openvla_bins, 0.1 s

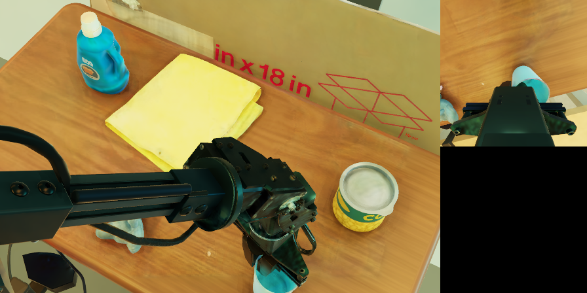R 44 115 561, 1 53 85, 68 62 -39, 6. Camera 600, 0 -53 -85

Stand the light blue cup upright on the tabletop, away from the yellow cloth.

128 129 130 128 128 128 0
